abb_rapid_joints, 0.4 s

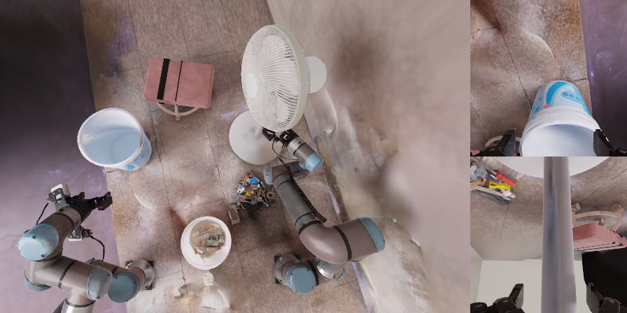R joints -77 -115 -106 25 112 -6, 731 -248 320, 78 57 -26, -59 81 1, 75. L joints 71 -126 112 -103 -82 -15, 379 437 420, 48 -2 -88, 1 100 -1, 88. Camera 304 -6 1363, 22 -8 -97, -2 -100 8
T_ROB_R: MoveAbsJ [-76.9,-115.4,-105.8,24.6,112.2,-5.5], vmax, fine, tool0;
T_ROB_R: g_MoveTo 74.6;
T_ROB_L: MoveAbsJ [71.5,-125.8,112.0,-103.3,-82.2,-15.2], vmax, fine, tool0;
T_ROB_L: g_MoveTo 87.6;

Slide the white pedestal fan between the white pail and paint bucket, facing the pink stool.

T_ROB_R: MoveAbsJ [-76.0,-116.5,-103.6,23.3,111.2,-5.7], vmax, fine, tool0;
T_ROB_R: g_MoveTo 39.8;
